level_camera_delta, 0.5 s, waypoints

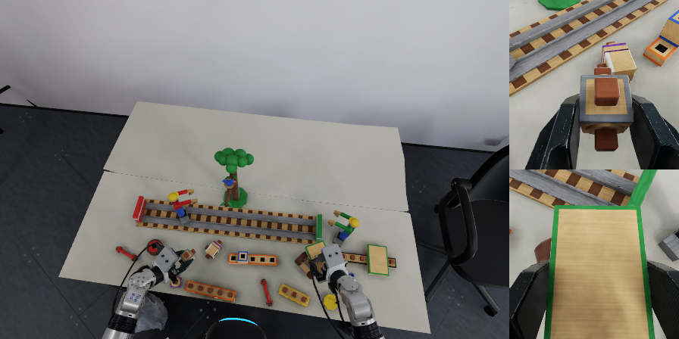R 218 985 241, -25 69 68, 94 1 34, 63. L -198 1003 250, 64 50 59, 69 -2 -73, 31. Camera 1073, 1 87 49, 100 -1 0

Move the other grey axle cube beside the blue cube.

R571521498501535501458 L542502484501535501469
